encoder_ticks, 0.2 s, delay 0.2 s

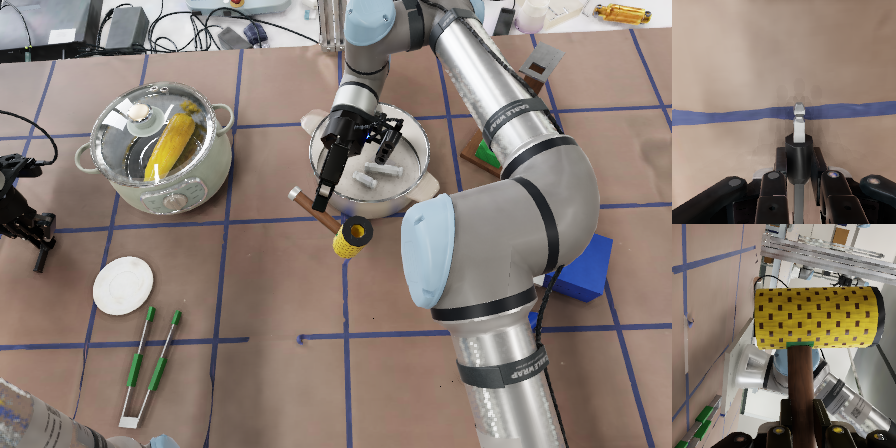R joints 104 -21 27 -10 -58 -281, 489 33 178, -94 33 -6, -13 -21 97, 17. L joints -55 -118 -104 -55 96 38, 515 604 18, -17 1 -98, -6 -100 0, 18. Camera 174 -15 800, 41 3 -91, -2 -100 -5
3229,1806,2351,1929,1386,-1149,17,1422,705,866,1419,3135,2484,18

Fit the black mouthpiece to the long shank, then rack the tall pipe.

3229,1806,2351,1929,1386,-1149,0,1402,812,807,1443,3126,2532,0
